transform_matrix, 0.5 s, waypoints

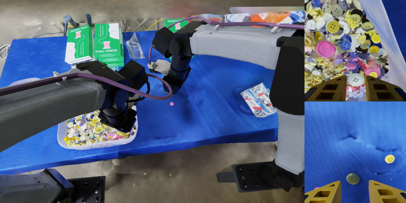R 331 -45 27, 0 0 -100, 80 -60 0, 26. L 184 147 60, 0 0 -100, -45 -89 0, 18. Camera 16 84 552, 44 -7 -89, -8 -100 4
right matrix: 0.596 0.803 -0.002 0.331 0.803 -0.596 -0.002 -0.045 -0.003 0.000 -1.000 0.027; gripper: 0.026
left matrix: 0.894 -0.448 0.000 0.184 -0.448 -0.894 -0.004 0.147 0.002 0.003 -1.000 0.060; gripper: 0.018

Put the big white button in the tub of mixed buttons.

right matrix: 0.597 0.802 -0.007 0.329 0.802 -0.597 -0.012 -0.046 -0.014 0.002 -1.000 0.009; gripper: 0.027
left matrix: 0.894 -0.448 0.000 0.183 -0.448 -0.894 -0.003 0.147 0.002 0.003 -1.000 0.060; gripper: 0.005
